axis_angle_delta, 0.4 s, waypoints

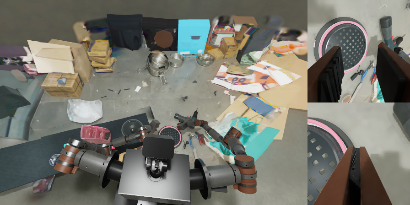R 574 -200 90, 32 46 -83, 73 -68 -10, 0. L 436 18 255, 46 -37 -81, 62 -51 59, 28. Camera -193 10 1540, 57 4 -82, 9 -100 2

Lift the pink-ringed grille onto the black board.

right position: 0.0 0.0 0.0; rotation: -0.94 -0.30 -0.18 0.1
left position: -1.9 -5.7 -7.5; rotation: -0.62 -0.77 0.18 0.1; gripper: 2.7
